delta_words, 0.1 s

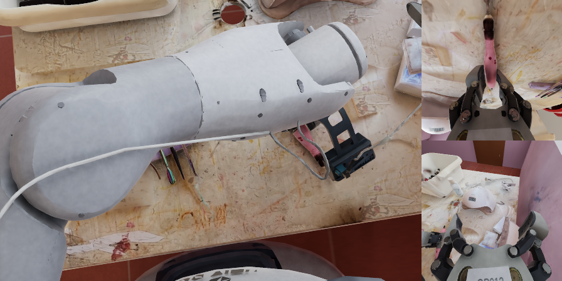R 275 665 357, -38 29 88, 92 1 39, 126. L 83 841 223, -1 100 1, -84 0 -54, 22. Camera 859, -6 97 22, 100 6 0

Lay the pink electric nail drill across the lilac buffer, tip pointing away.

L left 3 up 23 near 1 ccw 3 close 12
